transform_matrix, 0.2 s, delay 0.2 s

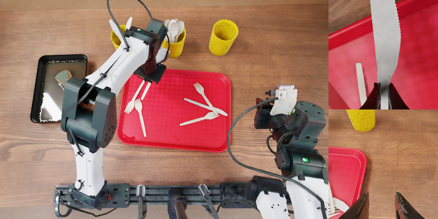R 266 -269 161, 81 0 -59, 0 -100 0, 26. L 396 77 64, 4 -2 -100, -48 -88 -1, 10. Camera 55 30 790, 29 0 -96, -2 -100 -1
right matrix: 0.592 0.000 0.806 0.266 -0.004 -1.000 0.003 -0.269 0.806 -0.005 -0.592 0.161; gripper: 0.026
left matrix: 0.875 -0.482 0.039 0.396 -0.482 -0.876 -0.016 0.077 0.042 -0.005 -0.999 0.064; gripper: 0.010

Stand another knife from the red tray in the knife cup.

right matrix: 0.591 0.001 0.806 0.266 -0.004 -1.000 0.003 -0.269 0.806 -0.005 -0.591 0.161
left matrix: 0.888 -0.449 0.103 0.403 -0.445 -0.894 -0.057 0.076 0.118 0.005 -0.993 0.092; gripper: 0.000
